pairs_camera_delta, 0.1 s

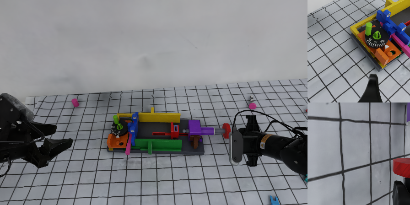R 263 107 611, -20 0 98, -1 -100 -1, 13. L -224 80 447, 51 -2 86, 78 43 -45, 59. Camera 577, -4 -69 -72

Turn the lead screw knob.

R: position x=+0 y=-5 z=-2 rotation rx=+0.6 ry=-0.4 rz=+1.8 grip=-13 | L: rotation rx=+0.0 ry=-0.1 rz=+0.0 grip=+1
